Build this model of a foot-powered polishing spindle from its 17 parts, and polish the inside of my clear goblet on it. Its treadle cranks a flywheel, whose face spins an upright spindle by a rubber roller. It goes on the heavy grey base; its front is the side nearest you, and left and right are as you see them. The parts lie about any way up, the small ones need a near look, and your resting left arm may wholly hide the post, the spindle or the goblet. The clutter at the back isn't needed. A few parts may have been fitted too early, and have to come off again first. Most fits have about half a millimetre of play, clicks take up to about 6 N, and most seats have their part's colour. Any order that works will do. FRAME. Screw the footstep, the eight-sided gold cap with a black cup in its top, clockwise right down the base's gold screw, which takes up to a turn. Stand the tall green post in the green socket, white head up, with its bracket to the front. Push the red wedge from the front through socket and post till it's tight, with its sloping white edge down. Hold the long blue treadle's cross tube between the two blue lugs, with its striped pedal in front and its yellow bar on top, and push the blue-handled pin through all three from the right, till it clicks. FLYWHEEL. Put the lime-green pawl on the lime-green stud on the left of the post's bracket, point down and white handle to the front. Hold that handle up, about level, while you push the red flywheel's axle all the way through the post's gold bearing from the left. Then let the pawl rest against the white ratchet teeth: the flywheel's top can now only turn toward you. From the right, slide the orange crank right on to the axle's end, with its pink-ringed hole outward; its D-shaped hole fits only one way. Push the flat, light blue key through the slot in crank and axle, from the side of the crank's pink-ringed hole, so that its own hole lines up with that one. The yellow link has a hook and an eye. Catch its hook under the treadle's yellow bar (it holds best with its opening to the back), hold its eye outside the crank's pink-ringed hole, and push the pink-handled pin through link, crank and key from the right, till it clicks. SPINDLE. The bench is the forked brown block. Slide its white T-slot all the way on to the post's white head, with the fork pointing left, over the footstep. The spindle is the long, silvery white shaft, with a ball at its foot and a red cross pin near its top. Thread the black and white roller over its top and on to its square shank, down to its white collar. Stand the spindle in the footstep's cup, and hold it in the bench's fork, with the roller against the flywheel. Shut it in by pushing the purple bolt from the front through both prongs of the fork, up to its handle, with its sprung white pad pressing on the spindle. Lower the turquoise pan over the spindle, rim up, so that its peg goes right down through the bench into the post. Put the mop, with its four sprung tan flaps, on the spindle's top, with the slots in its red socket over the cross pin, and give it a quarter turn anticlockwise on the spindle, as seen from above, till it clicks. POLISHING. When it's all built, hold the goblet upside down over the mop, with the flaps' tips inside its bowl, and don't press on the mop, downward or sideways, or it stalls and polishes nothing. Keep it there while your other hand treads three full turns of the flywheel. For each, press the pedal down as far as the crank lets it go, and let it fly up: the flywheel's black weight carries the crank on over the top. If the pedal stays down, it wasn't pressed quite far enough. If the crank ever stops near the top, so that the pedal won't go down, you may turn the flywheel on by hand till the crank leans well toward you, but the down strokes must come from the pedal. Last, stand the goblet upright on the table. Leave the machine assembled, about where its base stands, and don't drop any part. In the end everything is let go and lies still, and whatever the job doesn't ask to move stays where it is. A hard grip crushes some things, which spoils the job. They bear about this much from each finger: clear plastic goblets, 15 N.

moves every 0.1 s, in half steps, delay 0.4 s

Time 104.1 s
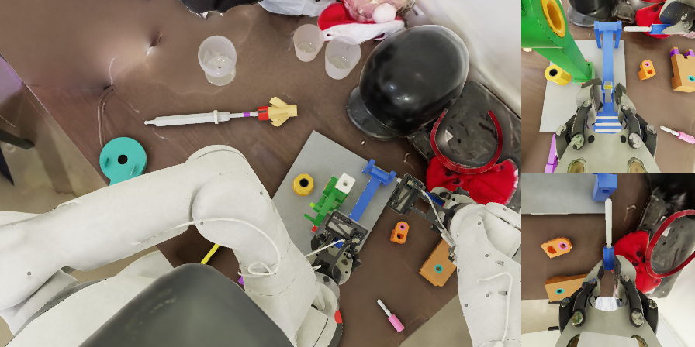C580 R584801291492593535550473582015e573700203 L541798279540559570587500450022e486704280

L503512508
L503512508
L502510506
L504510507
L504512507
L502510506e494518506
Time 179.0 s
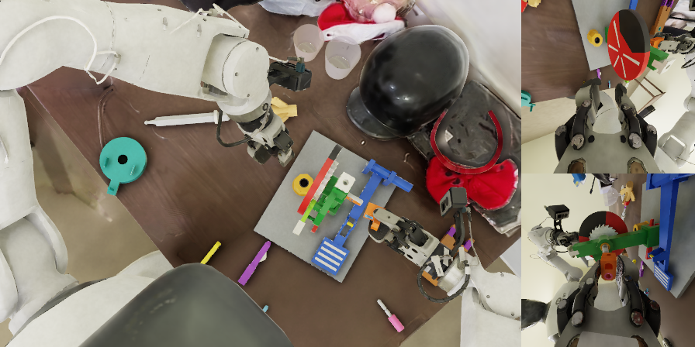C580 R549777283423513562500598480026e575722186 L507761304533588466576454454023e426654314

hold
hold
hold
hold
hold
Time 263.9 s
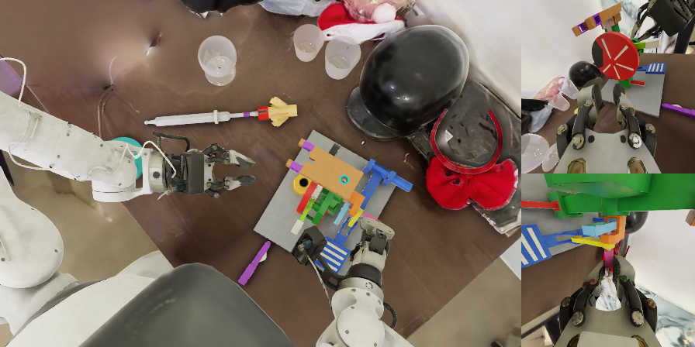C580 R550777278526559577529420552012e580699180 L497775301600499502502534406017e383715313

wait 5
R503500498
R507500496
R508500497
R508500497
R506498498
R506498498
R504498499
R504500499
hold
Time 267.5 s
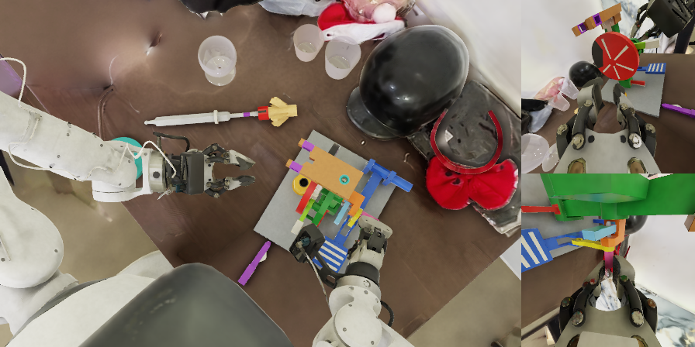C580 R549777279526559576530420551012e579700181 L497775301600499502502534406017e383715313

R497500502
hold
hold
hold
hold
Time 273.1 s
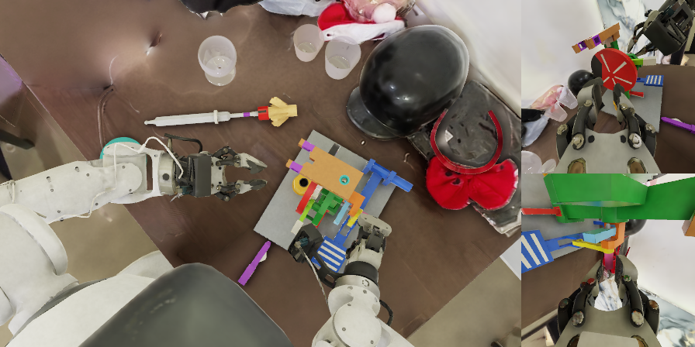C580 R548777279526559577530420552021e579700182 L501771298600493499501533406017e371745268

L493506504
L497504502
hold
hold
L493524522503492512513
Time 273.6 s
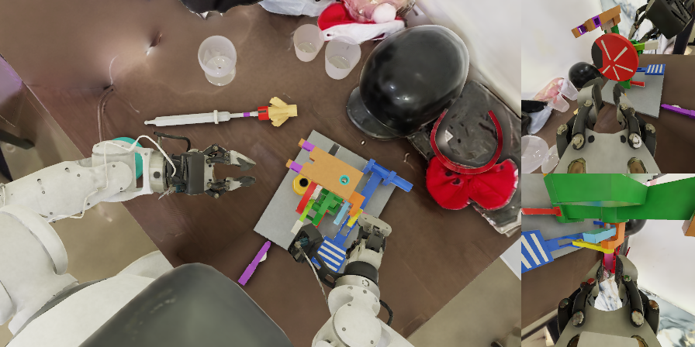C580 R548777279526559577530420552021e579700182 L497774300600499501501534406017e369744265

L488548539508486526513
L490532528507490517508
L489524524507488517500
L486538533508482526500
L483536533509480528500
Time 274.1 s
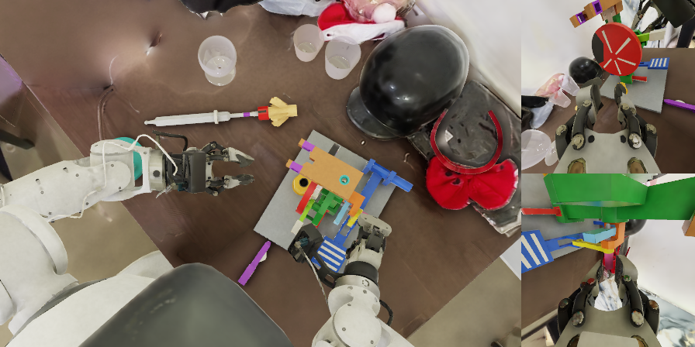C580 R548777279526559577530420552021e579700182 L496779303600506505503536407025e369744265

L482530531508480526500
L483526525506480527500
L482524524506480527500
L482518519505480526500
L481518518506478527500
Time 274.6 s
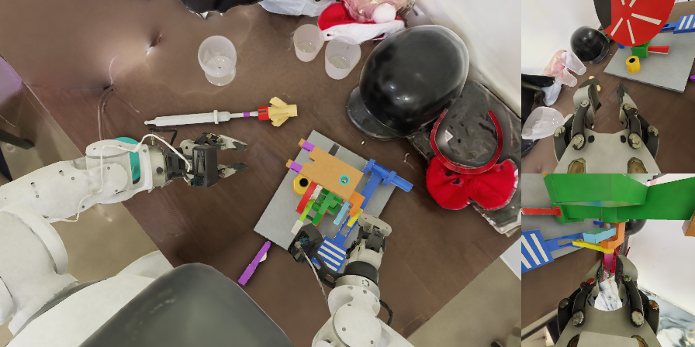C580 R548777279526559577530420552021e579700182 L492789312594528521507543410029e368743263

L481516515506478527500
L484514513505480526500
L484512515507480524500
L484510515507480524500
L484510513505480526500
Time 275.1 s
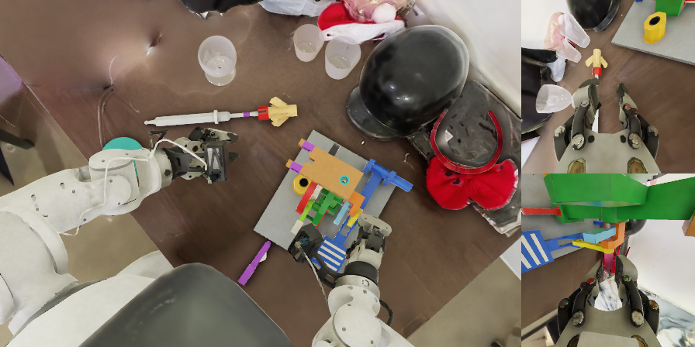C580 R548777279526559577530420552021e579700182 L486796318579548539511550414029e368743260

L484508513508480526500
L483508511508480526500
L483508511507480524500
L482508512507480524500
L480510513508480526500
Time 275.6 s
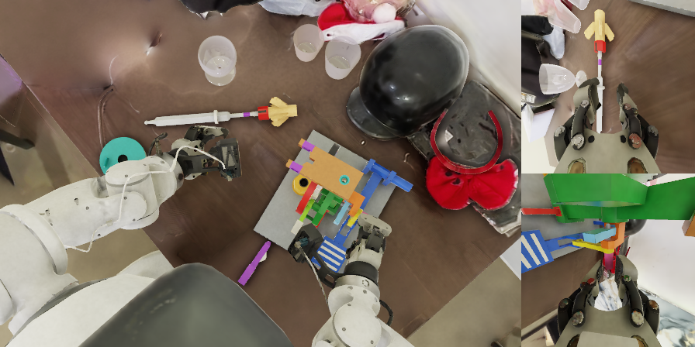C580 R548777279526559577530420552021e579700182 L479801323552564557513559421029e374749257

L483510511507482524500
L488508508506484520500
L491506508506488516500
L498504504503494508500
L496502505502494506500e524510482
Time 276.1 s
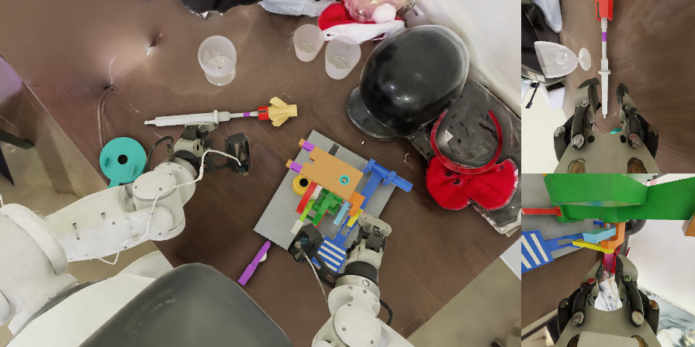C580 R548777279526559577530420552021e579700182 L472804327523569569512568428029e383756255

L492502506504492509500e528512474
L490504507505490511500
L490504507505490511500
L494502506503492508500
Le521506477
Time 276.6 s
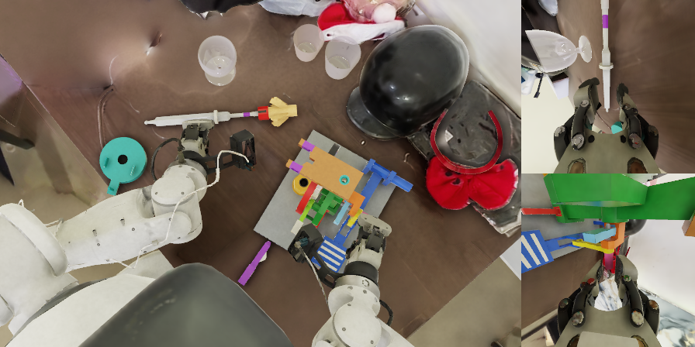C580 R548777279526559577530420552021e579700182 L469806329508568573510572432029e390759254

Le514504478
hold
hold
hold
hold
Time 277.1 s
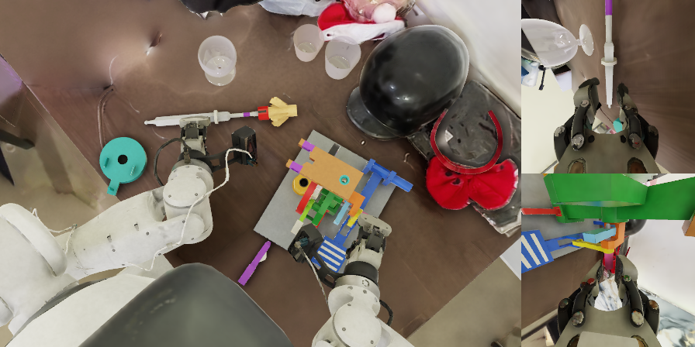C580 R548777279526559577530420552021e579700182 L467806330498566575509575434029e396761250

L500516514
L501528531
L499518527
L499510520e513504491
L502512518e516504487
L498510508500498500471
L499502506503500501471
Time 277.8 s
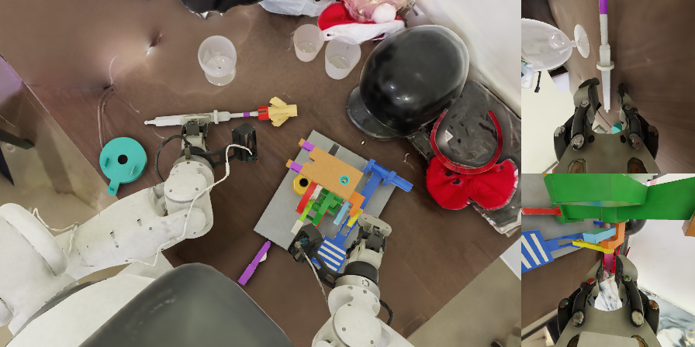C580 R548777279526559577530420552021e579700182 L467810333498567575509574434029e397762250

L501498502503500501483
L500498500500500500487
L500498500500500500487
L501498502500500500487
L501484502
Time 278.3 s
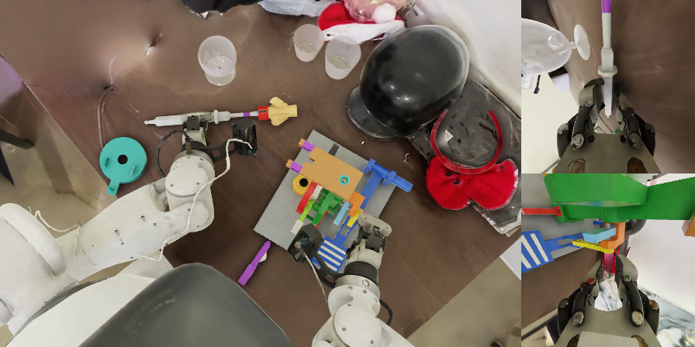C580 R548777279526559577530420552021e579700182 L467812336498566575509575435014e399762249

L500470500
L501460502
L501460502
L501476502e509500482
L501492502e509500482
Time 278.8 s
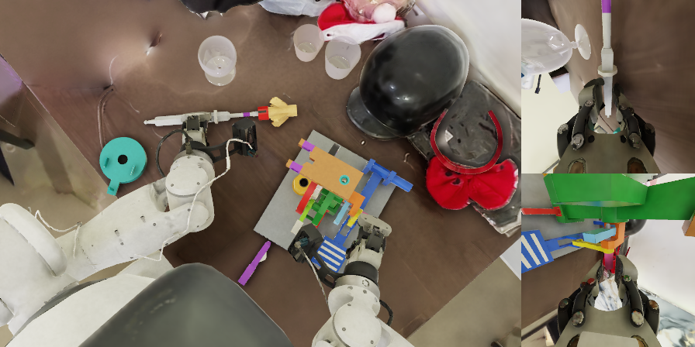C580 R548777279526559577530420552021e579700182 L467810336498566575509575435014e399762249

hold
hold
hold
hold
L508490497500516493490
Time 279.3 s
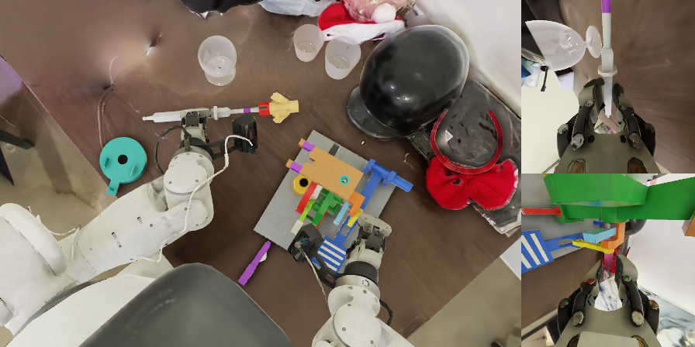C580 R548777279526559577530420552021e579700182 L467804336498566575509575435014e399762247

L516480494499532488490
L510480493498536489490
L511484491498538489490
L511486491498538489490
L509488489494536492490
R486482483498496501500 L511488488493536493490
R471462467498490501500 L511486488493536490490
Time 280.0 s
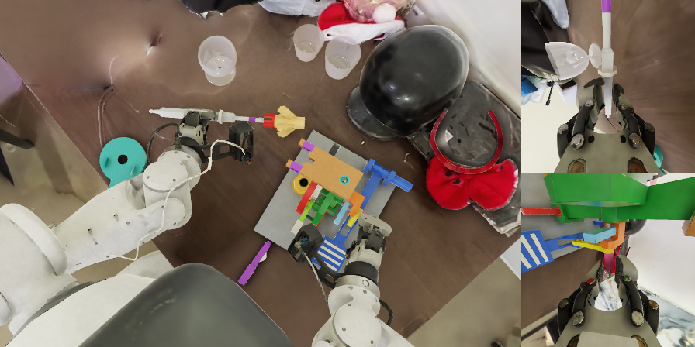C580 R548777279526559577530420552021e579700181 L471801334520566572501574432014e390759249

R455452475497478502517 L511488488492534491490
R447452489495468503517 L510490486490534492490
R467466498497480502510 L506492494494522494490
R468464499498480501500 L504492492492520496490
R450458497495470503500 L512492482486528493490
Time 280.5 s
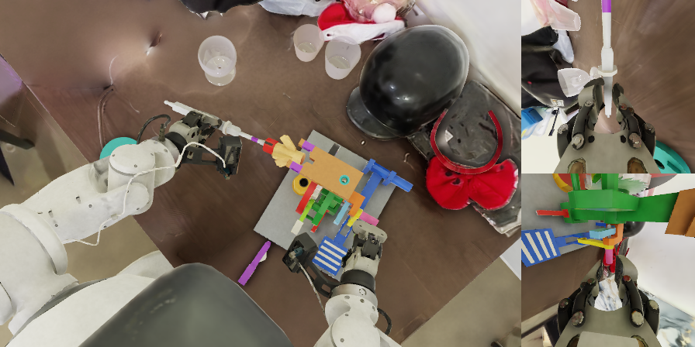C580 R544772275520561577527421555024e580697177 L475798330549567556484570430014e375750256

R466464499499480503500 L506492494492520496490
R467464500499480503500 L504492492492518496490
R452462496495470503500 L513490477483526492490
R467466500498478501500 L507492488489518495490
R467464500498480501500 L508488487488516493490
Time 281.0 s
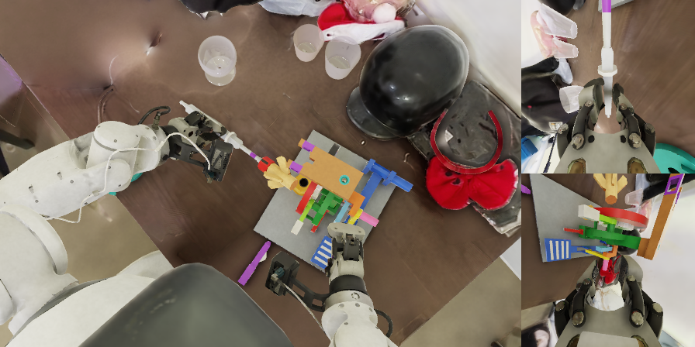C580 R532764273500565576515425564037e580690171 L478796326565568535472564429014e369744264

R449460495495470503500 L514482471480524492490
R467466500499478503500 L508486487487516494490e493474543
R469468501498480501500 L510482479484512494490e492470542
R457466497495474503500 L512478456477516494490
R466470503499480503500 L508482468485512496490
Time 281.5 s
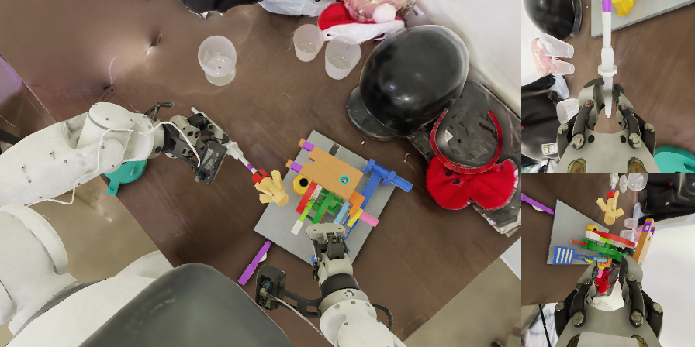C580 R521756272481568571502428569037e579685169 L481794319574566513462557427014e367740271

R481480503500486500500 L505484475489506498490e491476523
R480486499497488499500 L505482471490502499490e488470522
R482484502500490500500 L501486468493502500490
R487488502500490500500 L500488471493502500490
R489490502498492501500 L499490481493502500490e493478514
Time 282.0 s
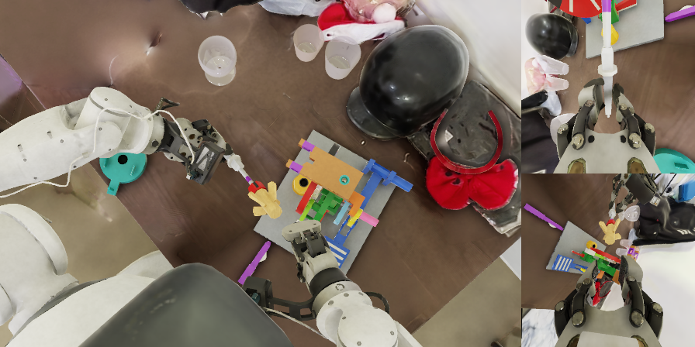C580 R512749271466569564491430570037e578680170 L484789312578563494456547423014e365735278

R492490503 L502490484e492474520
R491492501500496500500 L500494486498502501490
R493494500500494500500 L499494484496500501490
R493494500 L500494486
R494492502500496500500 L501494487496500501490e496484512
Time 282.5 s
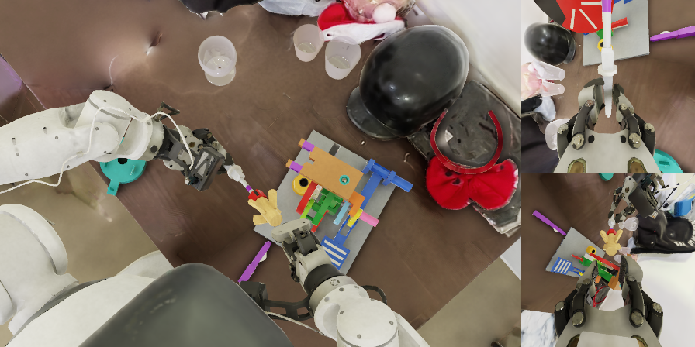C580 R508746271460570560485431571037e577678171 L484785306578561489456542421014e363730282

R494494502 L502494492e497482517
R498496504
hold
hold
hold
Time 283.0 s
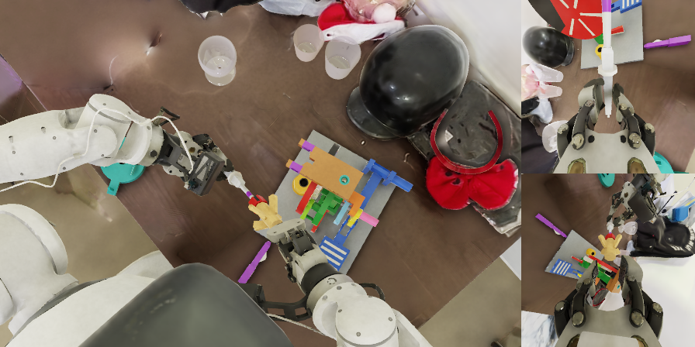C580 R506745270458570558482431570037e577678172 L484783302578561487455539420014e362727283

R497508509501498502500
R493516514
R492520513501498502500
R494516509
R496514508
R497510507
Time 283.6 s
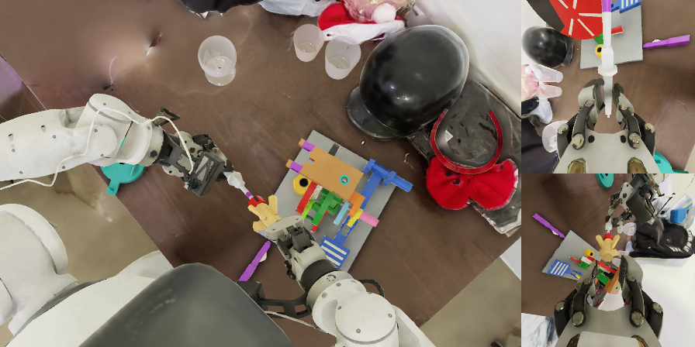C580 R506746272457569558482430570037e577678173 L484783302578561486455539420014e362726284

R496510505
R494510506
R494512506
R496510505
R498508504500500500495
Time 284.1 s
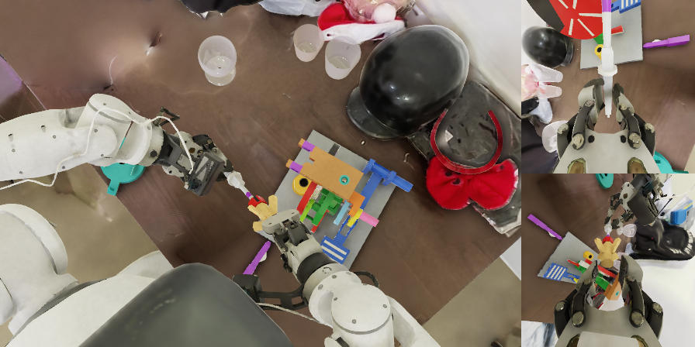C580 R504748274456569558482430569037e577679178 L484783302578561486455539420014e362726284

R498504501501500502495
R500504500498500501493
R502504499498500501493
R502502499500500500493
R500502500500500500493
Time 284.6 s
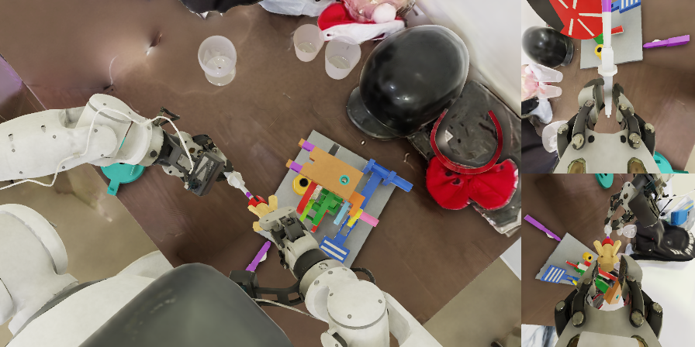C580 R503750275456568558482430569035e577679180 L484783302578561486455539420014e362726284

R499502498500500500493
R499500498500500500493
R499500498500500500493
R500500500500500500495
R500500500500500500495
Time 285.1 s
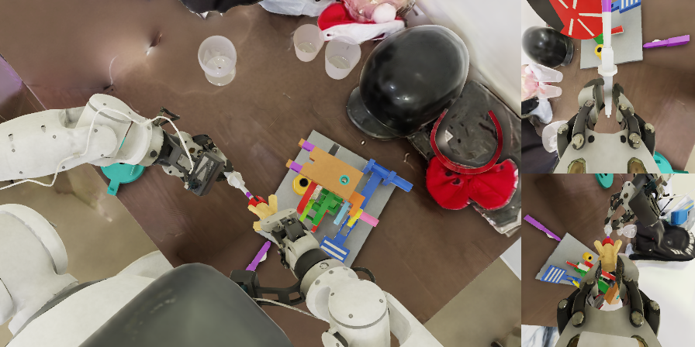C580 R503750275456568558482430569024e577680180 L484783302578561486455539420014e362726284

R500500500500500500506
hold
hold
hold
R500500500488520518500
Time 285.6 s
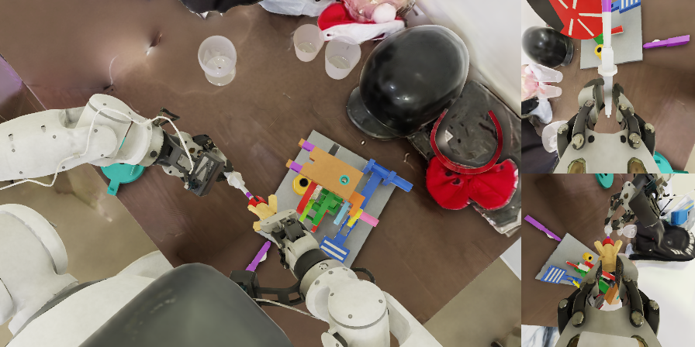C580 R503750275456568558482430569022e577680180 L484783302578561486455539420014e362726284

R500500500474540534500
R500500500471544539500
R498500501472544538500
R498500501472546538500
R499498498471546539500
R499498498471546539500
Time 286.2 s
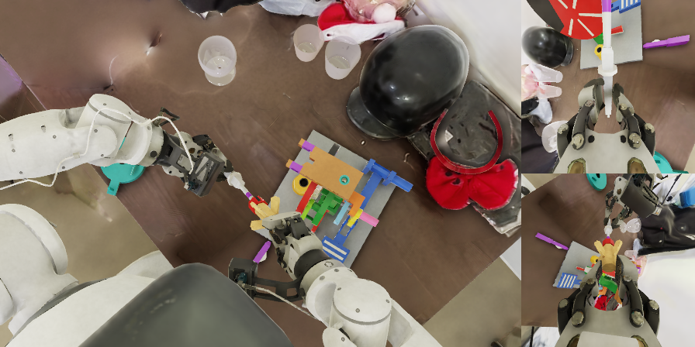C580 R503750275456568558507438578022e578681180 L484783302578561486455539420014e362726284

R498498501472546538500
R498498501472544538500
R498498501472544538500
R498498501471546539500
R498498501471546539500
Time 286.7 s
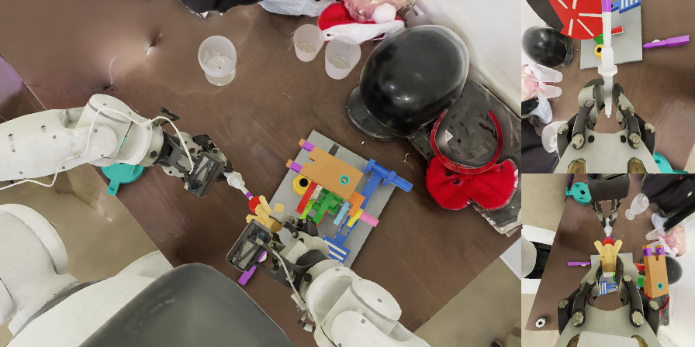C580 R504750275457569559559472576023e578685179 L484783302578561486455539420014e362726284

R498498501484526523500
R498498501499506506500
hold
hold
hold
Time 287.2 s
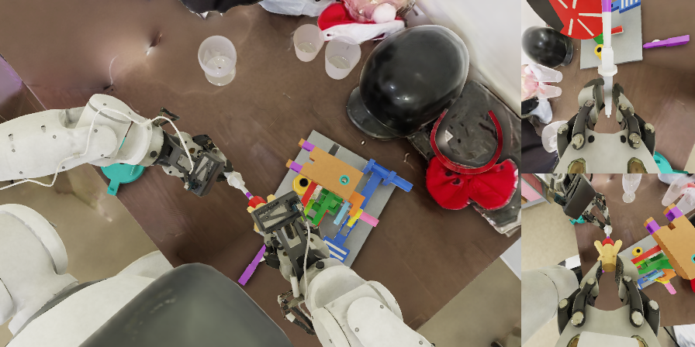C580 R504751275458570558587513547023e579689179 L484783302578561486455539420014e362726284

hold
R501494497
R504490492
R506486491
R508484490
R512478485
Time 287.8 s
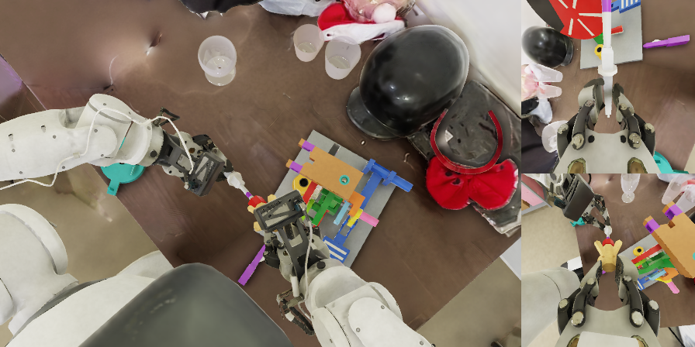C580 R504750276458569559588515546023e579690178 L484783302578561486455539420014e362726284

R516472480
R517470479
R517470479
R512480489
R506492498
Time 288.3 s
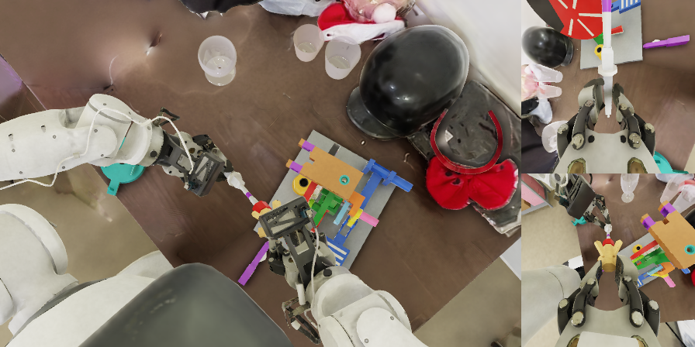C580 R506747272457569559587515546023e579689173 L484783302578561486455539420014e362726284

hold
hold
R507524481488492489500
R513548462478486478500
R511534476486492483500
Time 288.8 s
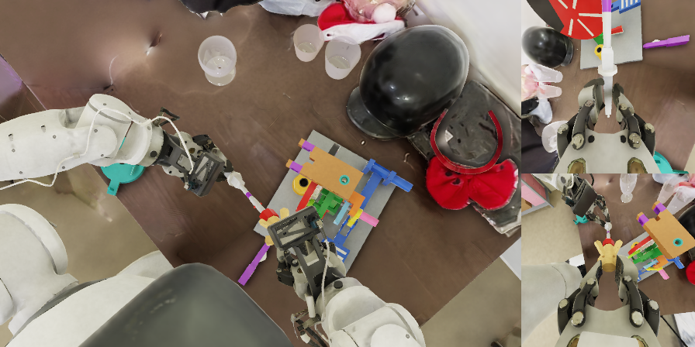C580 R509742269457569559587515546023e579688167 L484783302578561486455539420014e362726284

R509534477487492484500
R511550466482490481500
R510544472485492484500
R511546473485492484500
R512556468482490481500
R511554469483490482500
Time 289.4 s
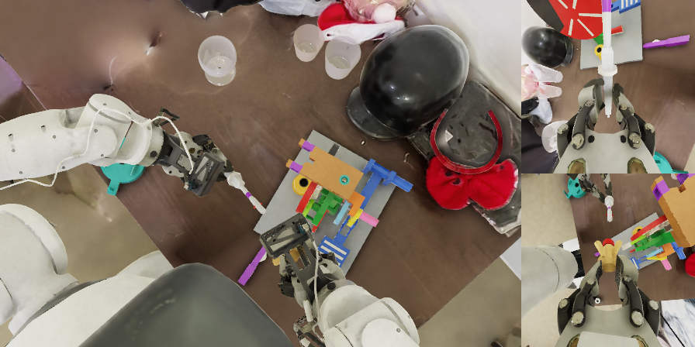C580 R511752262464582545585509552023e579686171 L484783302578561486455539420014e362726284

R510554472485490484500
R511562469483490482500
R510562467483490482500
R510562467482490483500
R511566469481492482500
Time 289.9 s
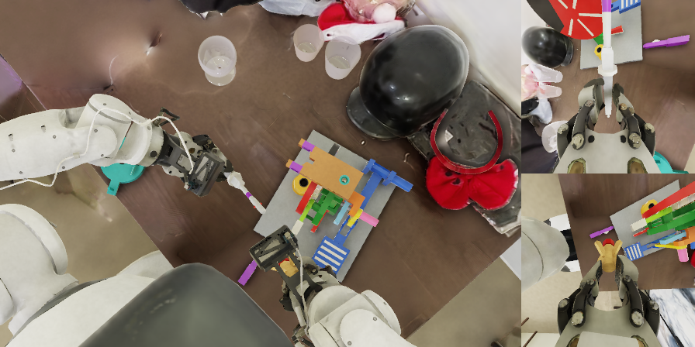C580 R513763255473591531581504558023e579684177 L484783302578561486455539420014e362726284

R509566470483492482500
R506542479491494489500
R505534482490496492500
R507534486492496491500
R506536484492494491500
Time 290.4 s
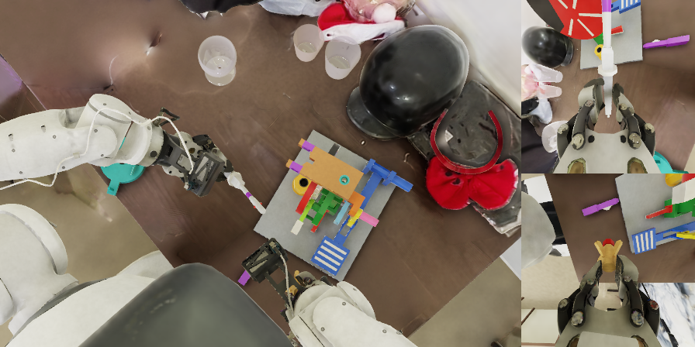C580 R516779247487598515577500564023e577685188 L484783302578561486455539420014e362726284

R504530485493496493500
R503524491494498494500
R503518491495498496500
R504516492495498496500
R503514493497498495500
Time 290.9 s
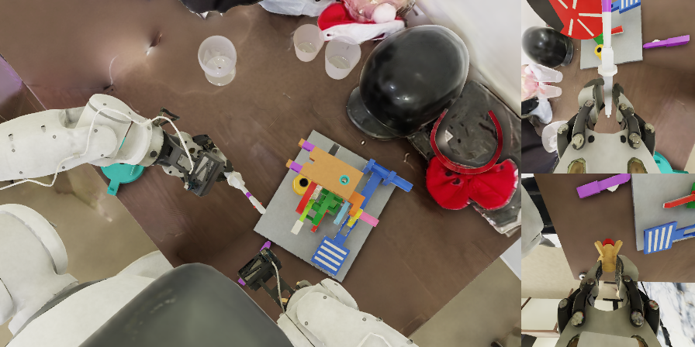C580 R517789242495600506573499569023e575688197 L484783302578561486455539420014e362726284

R504514495
R503514493496498498500
R503512493
R501506497
Re496496508
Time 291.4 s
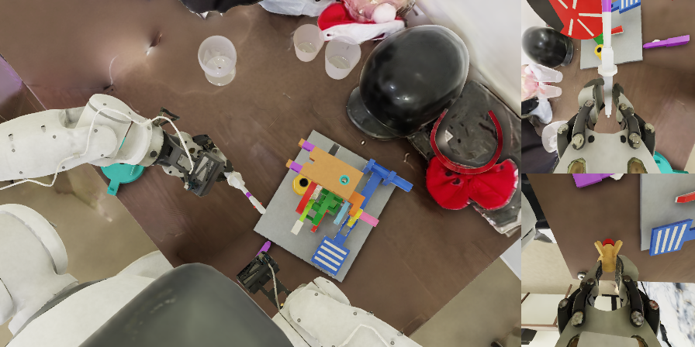C580 R518793241499600503571499570023e574689200 L484783302578561486455539420014e362726284

hold
R504502502
R504500502
hold
hold
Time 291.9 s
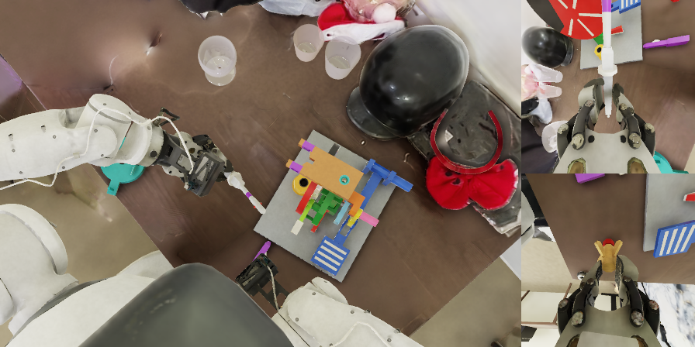C580 R518795240499600501571500571023e573690201 L484783302578561486455539420014e362726284

hold
R499508498499500498500
R499512498
R499516498
R499514498
R499514498
R499514498
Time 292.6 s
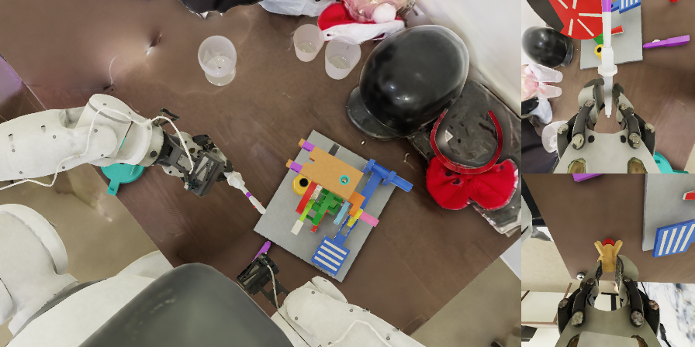C580 R518796240500600501571499571023e573690202 L484783302578561486455539420014e362726284

R499508498
hold
hold
hold
R500502500502500499514
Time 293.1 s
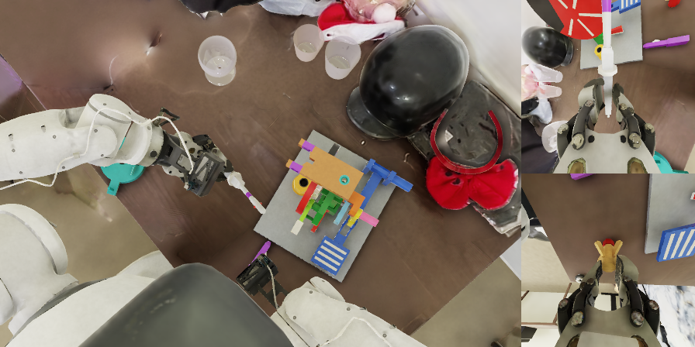C580 R518799239501600501571499571023e573691203 L484783302578561486455539420014e362726284

R500502500502500499510
R499500498500500500506
hold
hold
hold
hold
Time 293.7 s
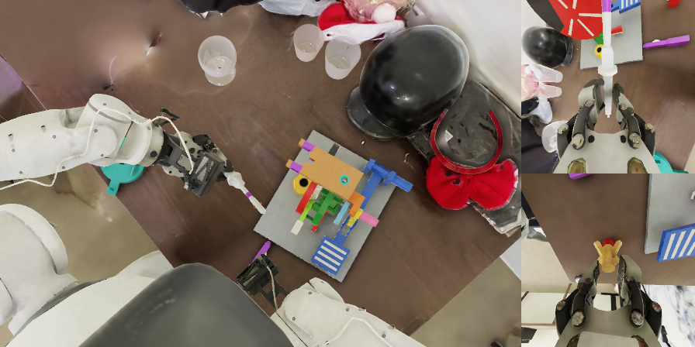C580 R518799239501600502571498570032e573691203 L484783302578561486455539420014e362726284

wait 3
R500474500
R499448498
R522466483508498509500
R543498464515498516500
R541510461508502512500
R529514457508502512528
R529520450513498513528
R529524435510500515517
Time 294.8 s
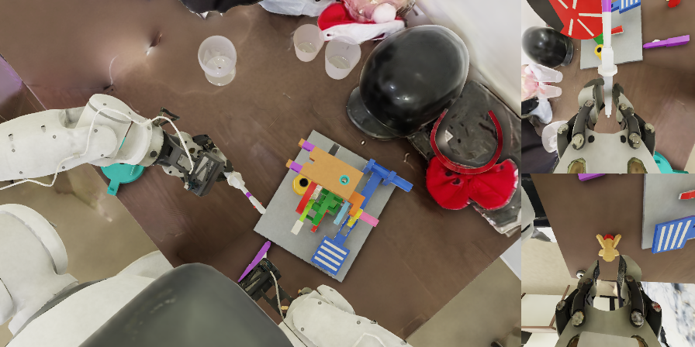C580 R520793237496600506570498572032e575688195 L484783302578561486455539420014e362726284

R522520435510500515500
R518520433513500513500
R515520435513500513500
R507518435512500514500
R505518435512498514500
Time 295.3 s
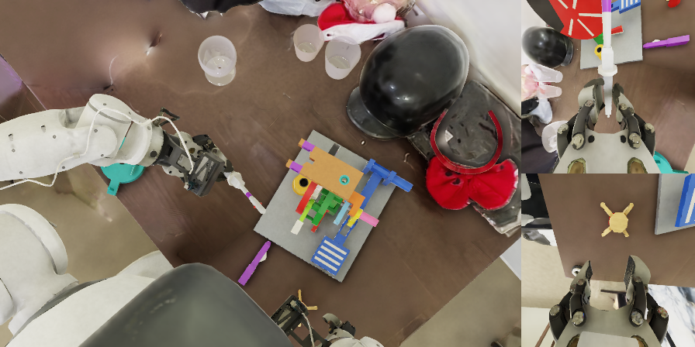C580 R528798225484597516568499573059e578690166 L484783302578561486455539420014e362726284

R501516444512498514500
R500508478514502510500e502448506
R511508466507498503500e516428535
R502510460502496503500
R495510463502496506500
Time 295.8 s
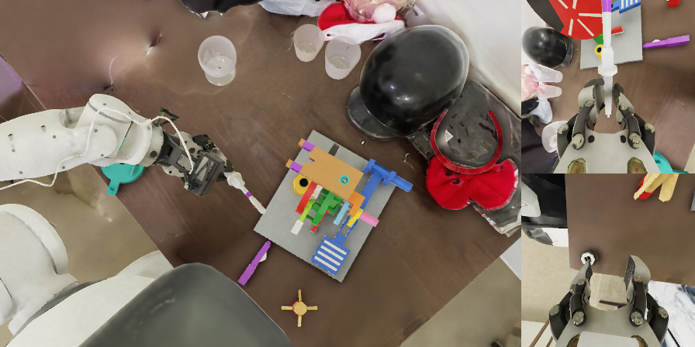C580 R529802208471593525565500576059e568697133 L484783302578561486455539420014e362726284

R497508471502496503500
R499508477501498502500
R499506481502498503500
R501504483
R502504484501498502500
